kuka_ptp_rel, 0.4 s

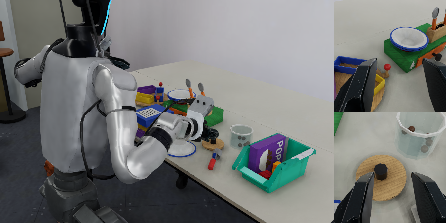R joints 7 -36 -8 -44 50 46 -20, 271 -190 63, 88 8 -46, 8 -100 -1, 34. L joints 11 64 33 -19 -62 26 -36, 280 219 169, 77 -60 -22, -60 -80 7, 41. Camera -430 -789 526, 61 68 -40, 75 -67 0

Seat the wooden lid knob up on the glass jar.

R: PTP_REL {A1 -0.41, A2 -0.07, A3 0.35, A4 0.22, A5 0.44, A6 0.36, A7 -0.46}
R: GRIP(33.0)
L: GRIP(42.4)
